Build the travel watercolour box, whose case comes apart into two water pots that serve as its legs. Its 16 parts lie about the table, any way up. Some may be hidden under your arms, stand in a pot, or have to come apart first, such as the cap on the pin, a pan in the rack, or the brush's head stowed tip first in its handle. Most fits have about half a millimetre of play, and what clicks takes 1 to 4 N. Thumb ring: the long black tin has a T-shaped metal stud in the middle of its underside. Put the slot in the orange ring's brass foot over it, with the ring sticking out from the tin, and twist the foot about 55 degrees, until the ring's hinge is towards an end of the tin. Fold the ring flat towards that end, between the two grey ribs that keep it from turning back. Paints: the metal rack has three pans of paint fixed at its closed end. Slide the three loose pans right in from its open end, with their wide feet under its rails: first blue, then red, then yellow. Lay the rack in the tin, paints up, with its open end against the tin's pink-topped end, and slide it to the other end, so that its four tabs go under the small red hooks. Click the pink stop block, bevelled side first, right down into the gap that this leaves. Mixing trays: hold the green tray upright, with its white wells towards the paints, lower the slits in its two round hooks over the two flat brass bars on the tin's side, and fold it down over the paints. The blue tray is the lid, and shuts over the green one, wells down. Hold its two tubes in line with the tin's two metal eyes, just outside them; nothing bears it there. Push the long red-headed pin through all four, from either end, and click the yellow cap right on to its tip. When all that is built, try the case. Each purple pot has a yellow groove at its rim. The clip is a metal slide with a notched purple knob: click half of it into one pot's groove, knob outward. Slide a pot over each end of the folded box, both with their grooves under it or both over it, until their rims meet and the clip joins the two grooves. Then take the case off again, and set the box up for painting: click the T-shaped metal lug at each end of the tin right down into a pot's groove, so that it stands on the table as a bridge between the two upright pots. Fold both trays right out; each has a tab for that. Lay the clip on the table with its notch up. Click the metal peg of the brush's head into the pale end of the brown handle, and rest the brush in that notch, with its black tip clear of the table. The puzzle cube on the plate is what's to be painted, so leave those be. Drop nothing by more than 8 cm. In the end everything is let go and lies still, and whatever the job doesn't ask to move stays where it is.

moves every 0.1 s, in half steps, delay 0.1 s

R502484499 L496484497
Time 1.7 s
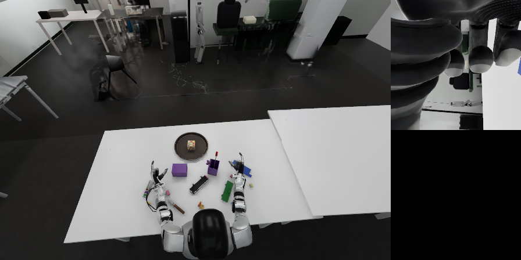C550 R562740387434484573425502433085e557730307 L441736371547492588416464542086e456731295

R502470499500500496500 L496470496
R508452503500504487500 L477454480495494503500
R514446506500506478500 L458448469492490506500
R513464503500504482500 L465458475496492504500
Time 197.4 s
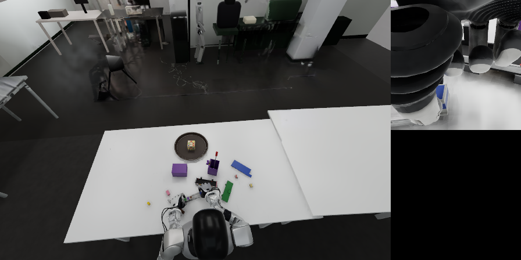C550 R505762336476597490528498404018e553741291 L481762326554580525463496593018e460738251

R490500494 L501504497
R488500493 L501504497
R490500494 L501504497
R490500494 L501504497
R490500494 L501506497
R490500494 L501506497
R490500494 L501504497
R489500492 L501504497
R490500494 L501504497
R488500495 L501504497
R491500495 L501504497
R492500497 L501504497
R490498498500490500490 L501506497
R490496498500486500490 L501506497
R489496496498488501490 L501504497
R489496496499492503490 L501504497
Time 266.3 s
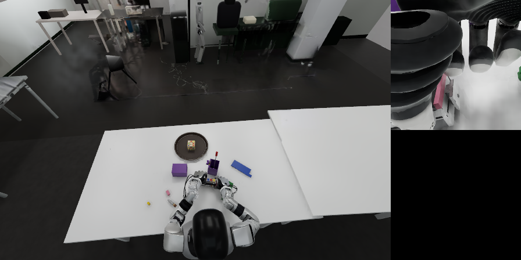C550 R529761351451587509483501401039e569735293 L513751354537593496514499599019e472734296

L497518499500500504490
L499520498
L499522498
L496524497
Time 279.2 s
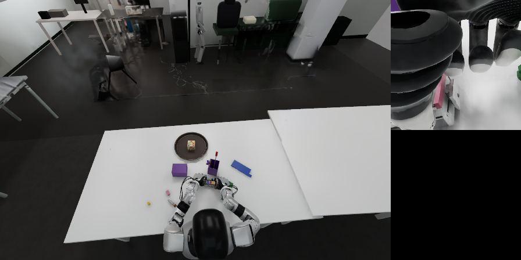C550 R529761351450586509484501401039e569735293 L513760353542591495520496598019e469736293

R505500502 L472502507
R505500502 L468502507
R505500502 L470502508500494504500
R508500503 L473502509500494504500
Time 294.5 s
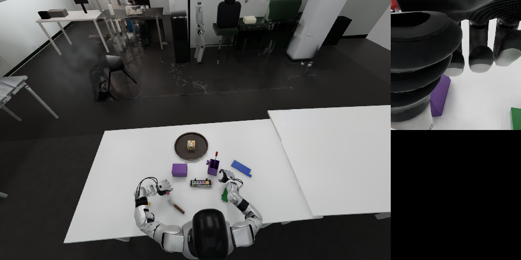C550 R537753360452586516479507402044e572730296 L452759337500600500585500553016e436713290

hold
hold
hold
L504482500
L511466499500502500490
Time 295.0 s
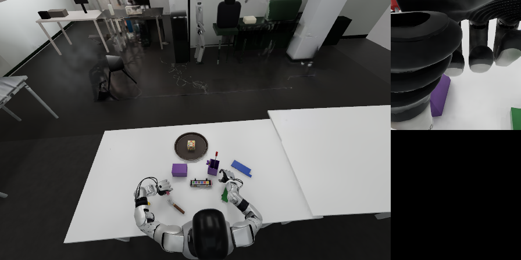C550 R537753360452586516479507402044e572730296 L452759337500600500585500553016e436713290

L539456498499506498490
L562460494499508498490
L564464495500508496490
L570472497502508495490
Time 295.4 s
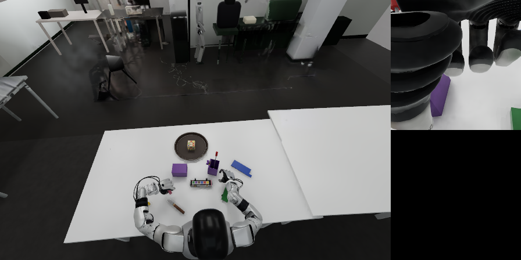C550 R537753360452586516479507402044e572730296 L457753336499600499587502550016e436713289

L578480495501508497490
L587486490499510498490
L562490494499508498490
L561496492498508496490
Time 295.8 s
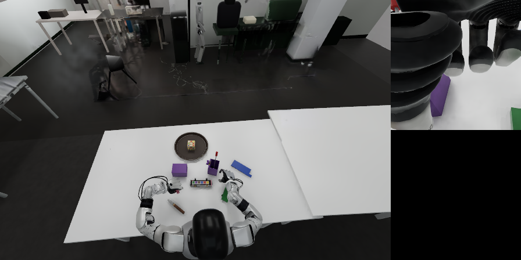C550 R537753360452586516479507402044e572730296 L470749336500600500589500545016e436716288

L568500493497508499490
L585500491499510498490
L560500495499506498490
L557508494497506499490
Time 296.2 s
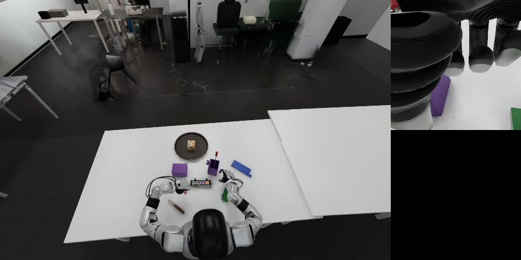C550 R537753360452586516479507402044e572730296 L482748334501600500591500541016e440719290

L566514494498508501490
L581518491498510501490
L554514496501506502490
L549522496501506502490
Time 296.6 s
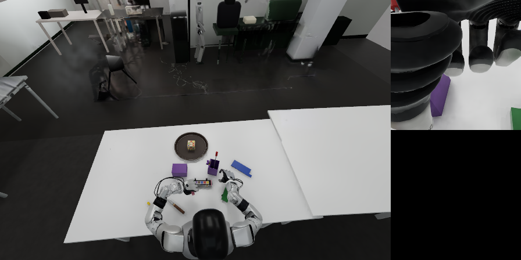C550 R537753360452586516479507402044e572730296 L493750333502600499593499536016e444723293

L551528495501506502490
L555530495501506502490
L538522499
L525524501
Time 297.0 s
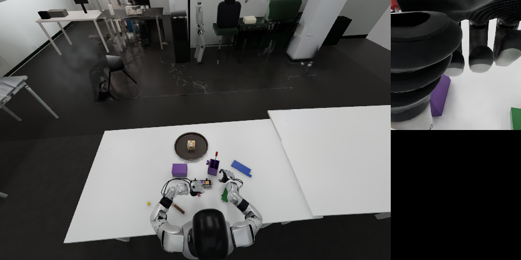C550 R537753360452586516479507402044e572730296 L502754332502600499594499533016e449726295

L520528499501502502490
L517528498
L513524498
L510520497
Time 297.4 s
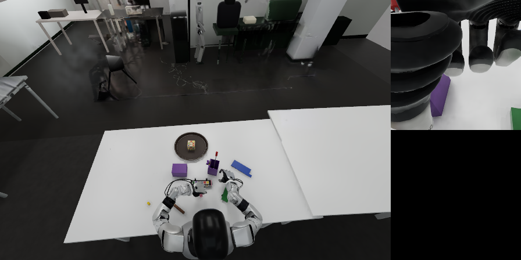C550 R537753360452586516479507402044e572730296 L505757333501600499595499532016e452727296

L507520496
L506520495
L504522496
L506520495
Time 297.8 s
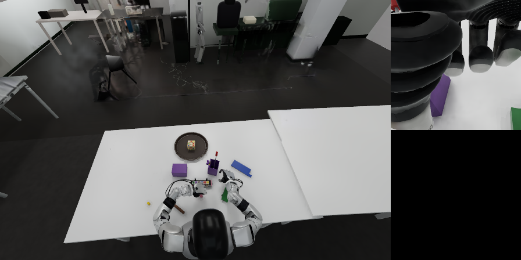C550 R537753360452586516479507402044e572730296 L505760333501600499595499533016e452728295

L506516495
L506508495
L507506496
L507504496500504500522
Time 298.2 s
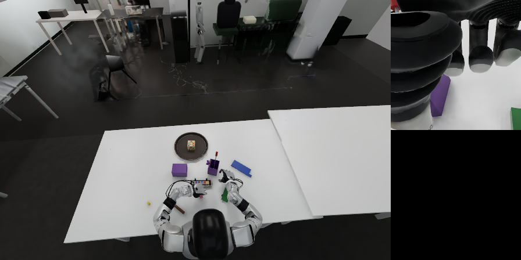C550 R537753360452586516479507402044e572730296 L505762333501600499595499533016e452729295

L506504495498502501522
L504502496500502500514
L504502498
hold
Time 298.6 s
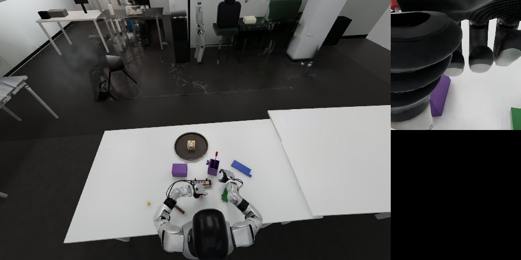C550 R537753360452586516479507402044e572730296 L505762332501600499595500532030e453729295

hold
hold
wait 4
R507500479500496500507 L500484500
R514502457498492501507 L497468499
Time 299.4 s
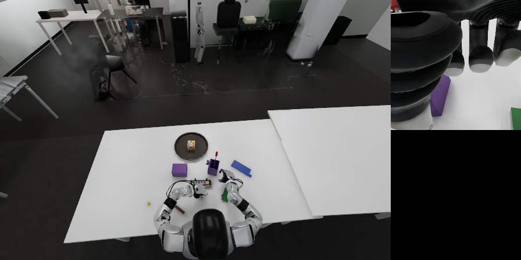C550 R538753359452586516479507402046e573730295 L506763332501600499595500532030e453729295

R512498434498484501500 L494458501
R505490424498476501500 L488454504
R498488434499478503500 L488462504
R484486436499474503500 L470454508
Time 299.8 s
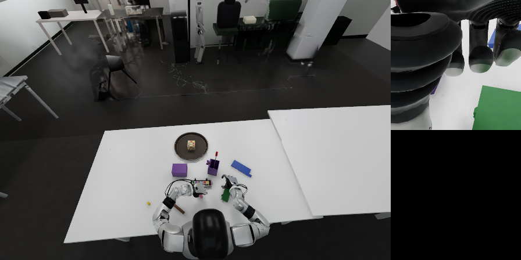C550 R541753348452587511488505401049e579729287 L505757332500600499595500531030e451727296

R472486434497468504500 L453446510
R473490442496472502500 L455450509
R463492453496474502500 L452456506
R455496460496474500500 L440458510
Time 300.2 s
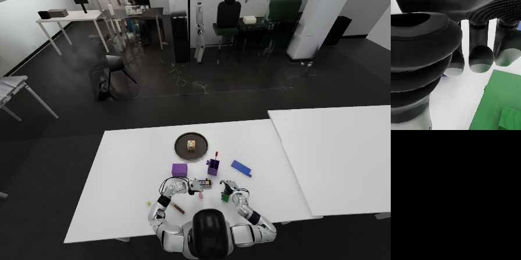C550 R537750339450587502504505400049e584726282 L497750333500600499595500532030e446722296

R452504457495472498500 L428458513
R441510467496472497500 L429460515
R430514477495472498500 L427464514
R427518483495474498500 L425468515
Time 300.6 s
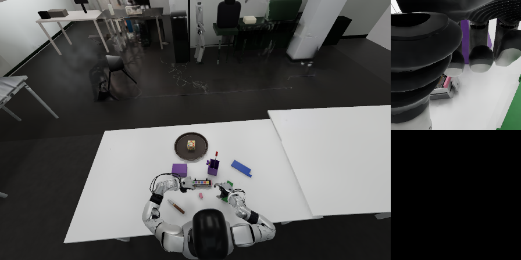C550 R527749334450586493520504402049e582726284 L485744335499600499595501531030e441716295

R459522485493486495500e475522517 L452478511
R468526489493490495500e474522511 L457480508
R468522498498494496500 L457480508
R463522503498492496500 L453480510
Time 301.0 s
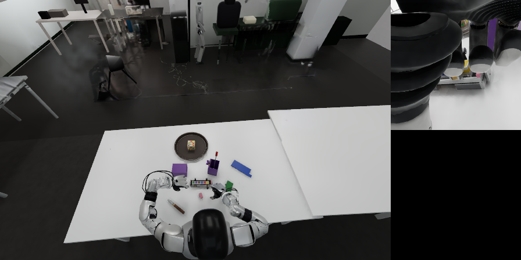C550 R518751333451586487530503405049e577730289 L476741336499600498595501531030e439712295

R470520502498494496500 L460482509
R478518500496496497500 L466486508503498496500
R485518496 L470488508
R487516497 L474488506
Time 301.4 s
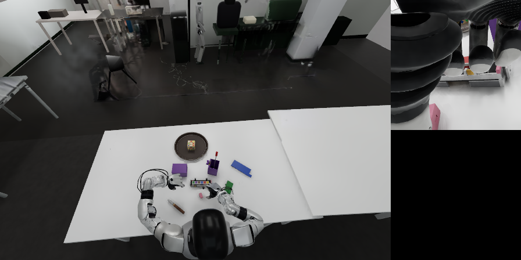C550 R513754333452586485533502406049e573732293 L470739337501600498595500530031e438709296

R489516496 L477486507
R488514499 L477486507
R490514498499498498500 L477486507
R488514499 L478488504
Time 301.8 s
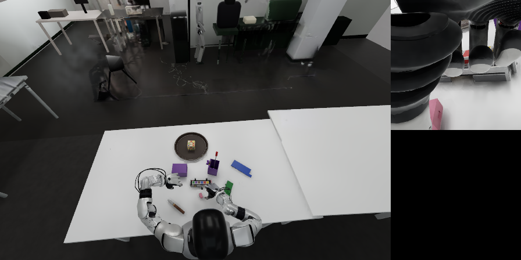C550 R511756333452586484534501406049e571733293 L467738338501600498595499530031e439707297

R492510497 L482490504
R496506496 L488492504e494484496
R498504496 L493492504e493486495
R498504496 L494496501
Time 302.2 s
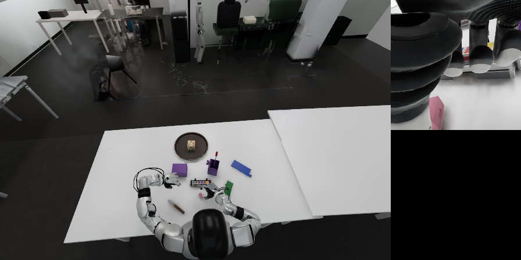C550 R510757334452586484534501406049e570734293 L465737338502600499595499530031e439706298

R498504496 L496496502
R498502496 L495494503
R498502496 L496494504
L497496504
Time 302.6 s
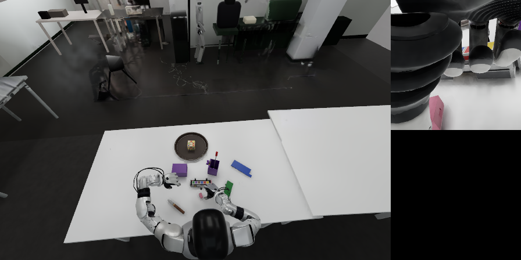C550 R509757334453587484534501406049e570734293 L465737338501600499595499531031e438705298

hold
hold
hold
R495508498
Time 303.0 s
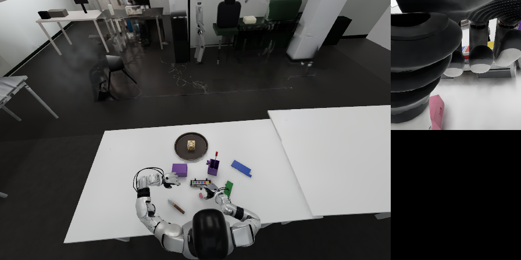C550 R509757333453587484534501406049e570734293 L465737339501600499595499531031e438705298

R488516499
R487522500
R487524500
R490524498
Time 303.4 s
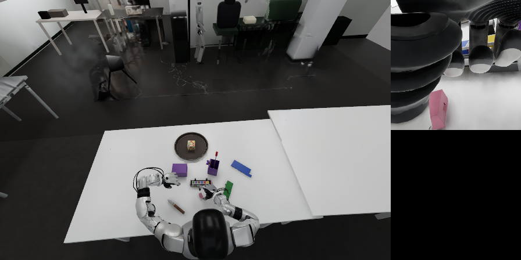C550 R507759333452586484534501406049e568735293 L465737339501600499595499531031e438705298

R492522497
R495514498
R497508499
R500504500500498500460
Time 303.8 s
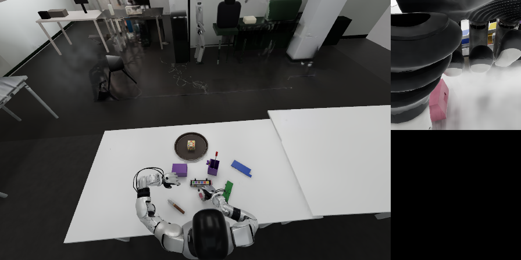C550 R506762333453587484534501406049e567736293 L465737339501600499595499531031e438705298

R500502500500498500460
R500502500500500500474
R503502501500500500475
R503502501499500498475
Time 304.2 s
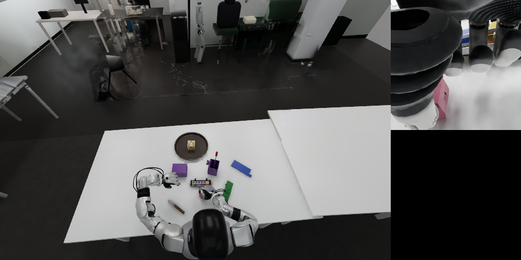C550 R506762333453587484535501406028e567736293 L465737339501600499595499531031e438705298

R500502500497500499475
R500494500
R502486499
R502480499
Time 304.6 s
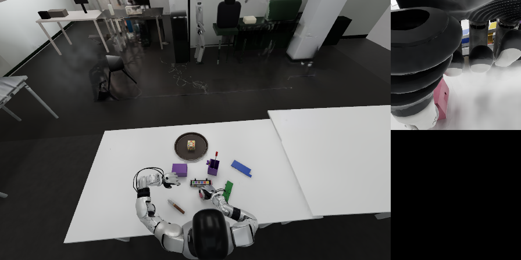C550 R506762333453587483535500406028e567736293 L465737339501600499595499531031e438705298

R498474501
R496478502
R499486503
R500492504
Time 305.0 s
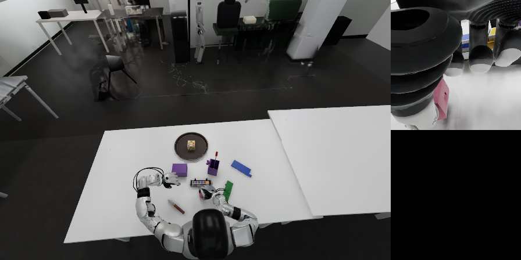C550 R506760332453586481535498406028e567735294 L465737339501600499595499531031e438705298

R498492505
R497492504
R497492504
R499494503
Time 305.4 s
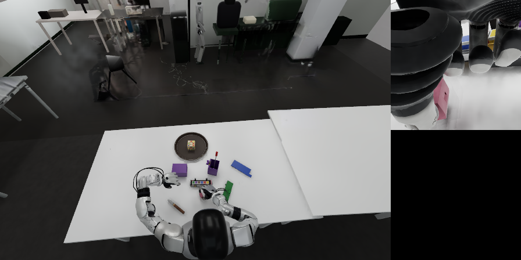C550 R506760332453587482535499406028e567735294 L465737339501600499595499531031e438705298

R499496503
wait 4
R509482509500506500490
R517466516499510498490
R531442536498522496490
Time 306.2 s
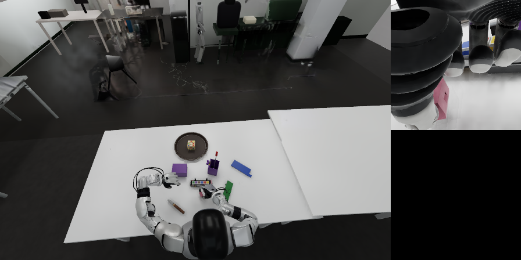C550 R506757334453587483534500406028e567734296 L465737339501600499595499531031e438705298

R543430550499532494490
R549440558499538494490
R552460555497538495490
R543478546498530496490
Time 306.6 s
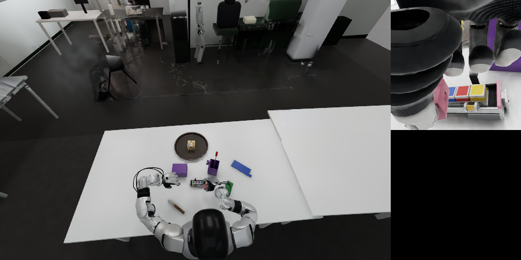C550 R513746342454588491518500402028e567729303 L465737339501600499595499531031e438705298

R538502541498526496490
R531520536498522496490
R528524533500520496490
R520522526500516496490
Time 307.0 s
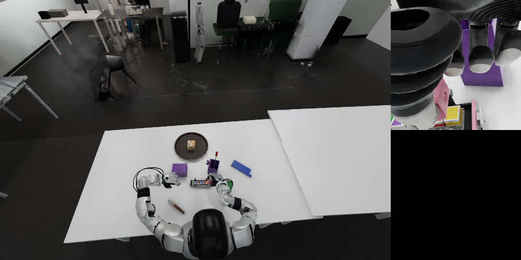C550 R518746349455589498504499400028e566728304 L465737339501600499595499531031e438705298

R515516517499510498490
R510518511499506498490
R507520505
R506522504
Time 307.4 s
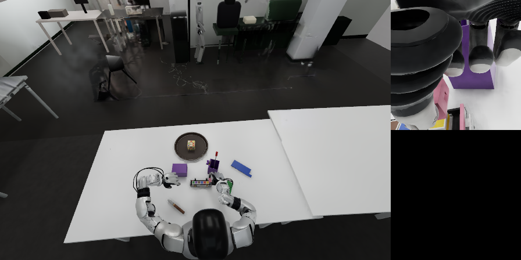C550 R520748352456590500499500400028e566729304 L465737339501600499595499531031e438705298

R506522504497504499490
R504520504e492516488
R504520503e492516488
R506512504
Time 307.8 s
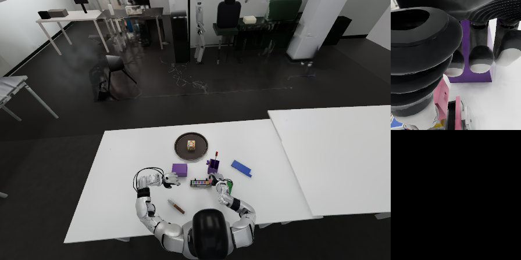C550 R520752352456590500498499400028e565731302 L465737339501600499595499531031e438705298

R506506504
R504502503
R504504503
R504504503
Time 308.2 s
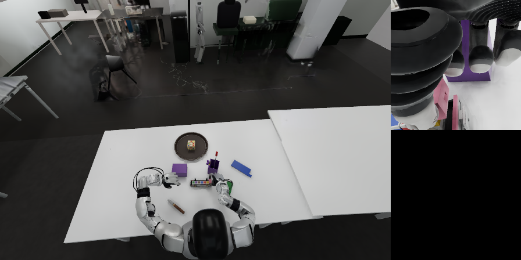C550 R520752352456590500498499400028e564732301 L465737339501600499595499531031e438705298

R504502503
hold
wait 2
R502506499
R503510501501502502490
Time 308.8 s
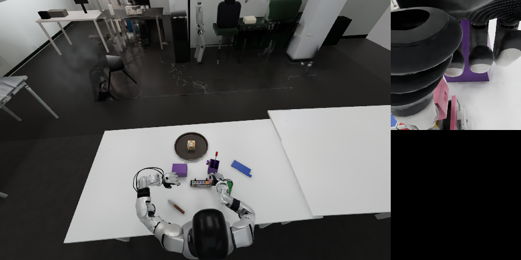C550 R521753352457590500497499400028e564732301 L465737339501600499595499531031e438705298

R502512499
R500512500
R497510499
R495510498
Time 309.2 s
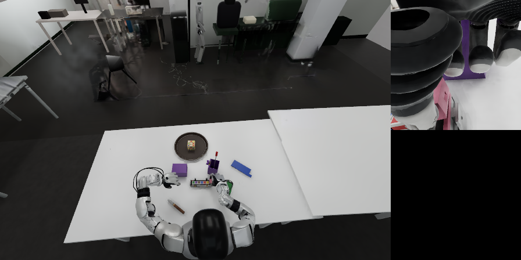C550 R522755353456590502495500400028e564733300 L465737339501600499595499531031e438705298

R492508497
R489506496
R489506496
R489506496
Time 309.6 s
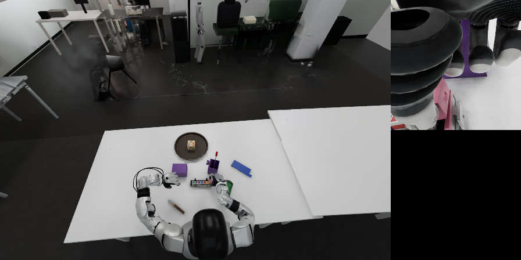C550 R521755353456590502495500400028e564734299 L465737339501600499595499531031e438705298

R489506496
R489506496
R490504498
R490502498
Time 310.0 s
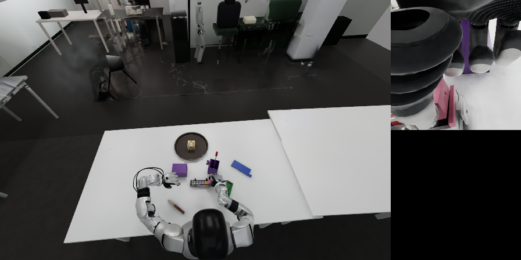C550 R520756352456590501495499400028e563734300 L465737339501600499595499531031e438705298

R493500499
R493498499
R494498501
R496498500
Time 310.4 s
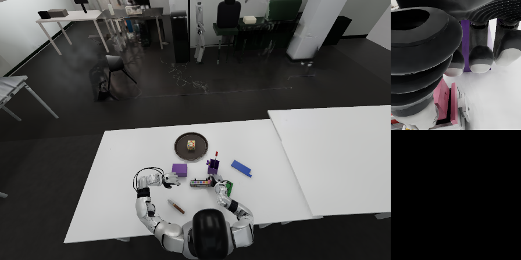C550 R519757352456590501495499400028e562734300 L465737339501600499595499531031e438705298

R497498499
hold
hold
hold
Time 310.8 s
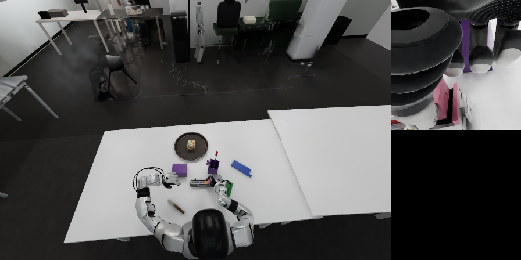C550 R519756352456590501496499400028e562734300 L465737339501600499595499531031e438705298

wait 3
R502500499
R506500499
R509500500
R511502499
R508506498
R507506496
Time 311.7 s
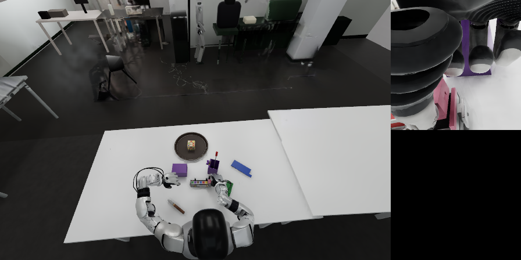C550 R520756353457590502497500400028e563734300 L465737339501600499595499531031e438705298

R504508498
R504508498
R504510498
R504512498
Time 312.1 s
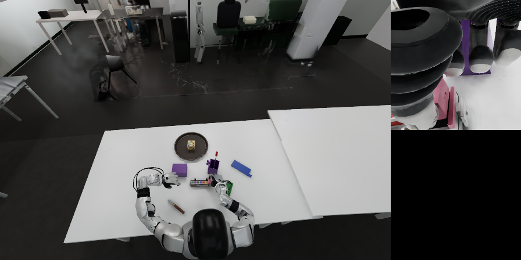C550 R520756352456590502497500400028e563734299 L465737339501600499595499531031e438705298

R504514498
R502514499
R504514498
R504514498
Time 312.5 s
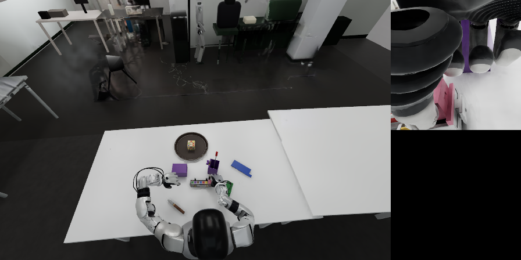C550 R520757352456590502497501400028e563734299 L465737339501600499595499531031e438705298

R504514498
R504514500
R504514500
R504512498
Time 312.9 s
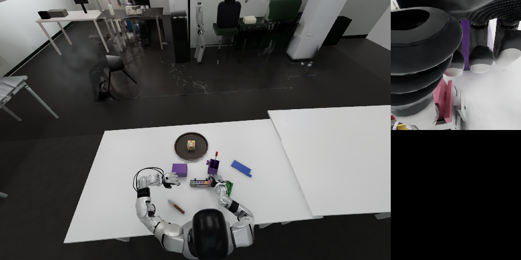C550 R520758353456590502497501400028e563735298 L465737339501600499595499531031e438705298

R504510496
R504510496
R504508496
R504508496
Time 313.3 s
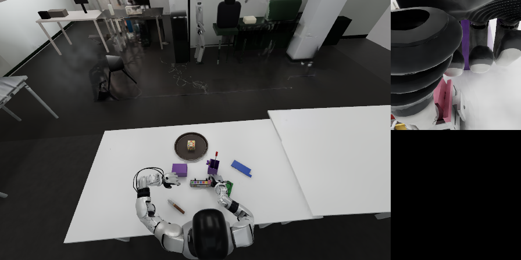C550 R520759353456590502497501400028e563735298 L465737339501600499595499531031e438705298

R504508496
R503508496
R504508498
R504508498
R504506498
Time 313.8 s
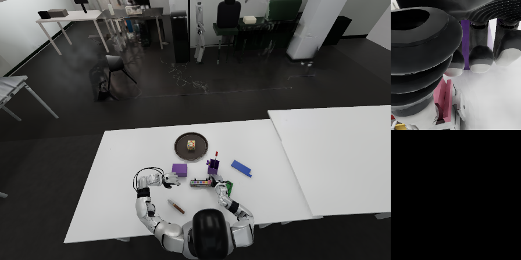C550 R520759353456590502497501400028e563735298 L465737339501600499595499531031e438705298

R504506498
R501506497
R501506497
R502504499
R501504497
R501504497
R502504499
R502504499
R502504499
R502504499
R502504499
R501506497
R502510499
R502510499
R503512496
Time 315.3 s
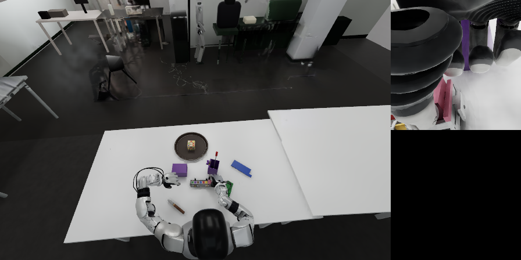C550 R520759353456590503497502400028e563735298 L465737339501600499595499531031e438705298

R502512495
R502512495
R502512495
R502512495
